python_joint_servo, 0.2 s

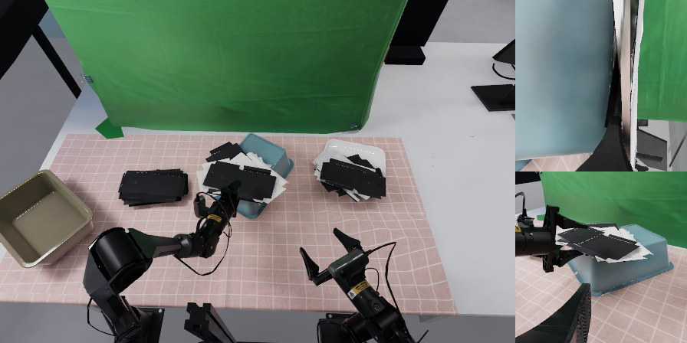R joints 30 11 -7 0 8 0, 174 -195 220, 85 50 -16, 51 -86 0, 100. L joints -48 103 -39 -34 -50 -73, 368 38 135, 90 -35 -24, 22 -10 97, 60. Camera -101 -39 941, 56 1 -83, 2 -100 0
right.servo_j([0.524, 0.199, -0.126, 0.000, 0.135, -0.002])
right.gripper.move(0.100)
left.servo_j([-0.842, 1.801, -0.685, -0.585, -0.870, -1.269])
left.gripper.move(0.060)

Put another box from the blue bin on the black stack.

left.servo_j([-0.842, 1.824, -0.695, -0.573, -0.893, -1.287])
left.gripper.move(0.050)
